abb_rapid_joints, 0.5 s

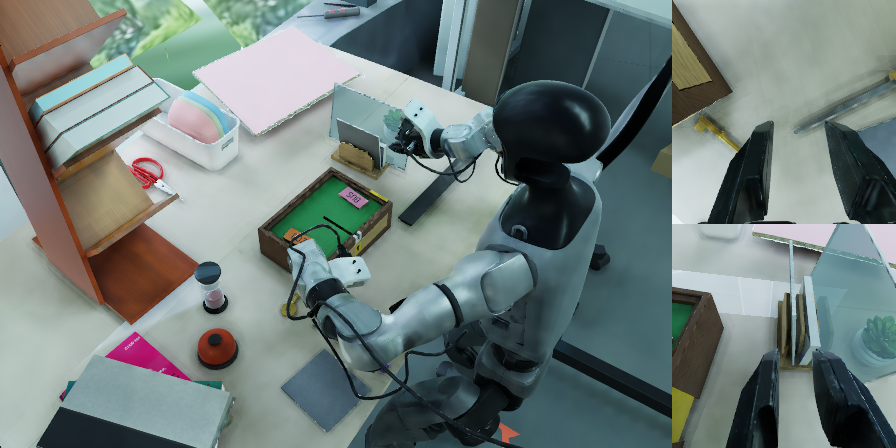R joints -27 -36 -4 -31 72 71 -47, 346 -176 126, 87 -3 -50, 5 -99 14, 21. L joints -63 77 -68 -2 -5 -8 -69, 253 182 48, -4 -20 -98, -83 55 -8, 32. Camera -129 679 1012, 38 -52 -76, -81 -59 0
T_ROB_R: MoveAbsJ [-27.3,-36.1,-4.0,-30.7,72.2,71.4,-47.3], vmax, fine, tool0;
T_ROB_R: g_MoveTo 21.3;
T_ROB_L: MoveAbsJ [-62.8,77.0,-67.7,-2.1,-5.5,-8.2,-69.5], vmax, fine, tool0;
T_ROB_L: g_MoveTo 31.8;

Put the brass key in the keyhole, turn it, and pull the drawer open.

T_ROB_R: g_MoveTo 21.7;
T_ROB_L: MoveAbsJ [-67.7,62.2,-64.6,17.3,-16.8,17.2,-70.2], vmax, fine, tool0;
T_ROB_L: g_MoveTo 32.3;
